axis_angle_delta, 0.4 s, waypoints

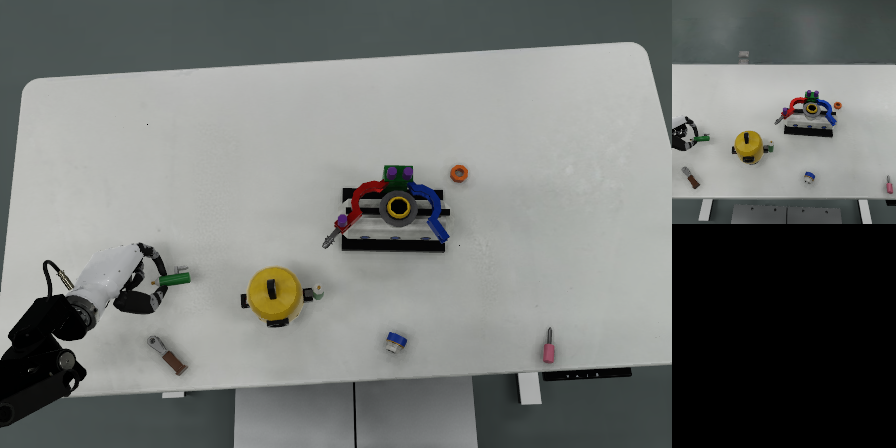R 372 -395 261, 12 80 -59, 98 -18 -5, 27, tips -42 126 187, -45 173 205, -49 122 152, -69 128 142, -89 134 133. L 354 292 47, 8 -63 -77, 99 14 -1, 15, tips 37 103 197, 41 154 210, 44 111 155, 65 115 148, 87 119 142. Camera 158 27 959, 30 0 -95, 0 -100 0

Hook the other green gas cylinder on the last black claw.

right position: 0.0 0.0 0.0; gripper: 3.2; thumb: 0.0 0.0 0.0; index: 0.0 0.0 0.0; middle: 0.0 0.0 0.0; ring: 0.0 0.0 0.0; little: 0.0 0.0 0.0
left position: 3.5 -3.8 0.7; rotation: 0.61 -0.52 -0.60 25.4; gripper: 0.0; thumb: 0.0 0.0 0.0
